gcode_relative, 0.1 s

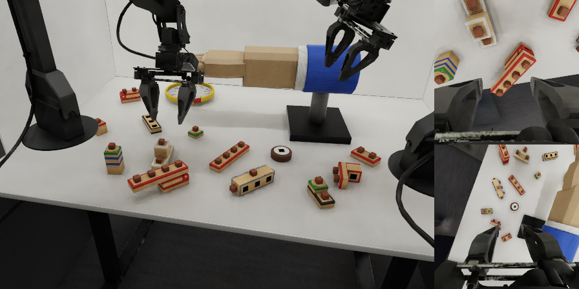R 243 -172 259, 1 35 -94, 91 38 16, 51. L 186 171 146, -33 -1 -95, -17 -98 6, 57. Camera -451 -73 476, 84 17 -52, 20 -98 0

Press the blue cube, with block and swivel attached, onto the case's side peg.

T1 G91 G1 X0.0 Y0.0 Z0.0 A0.0 B0.0 C0.0 S52.7
T2 G91 G1 X0.0 Y19.7 Z-8.3 A0.6 B1.6 C3.2 S56.4
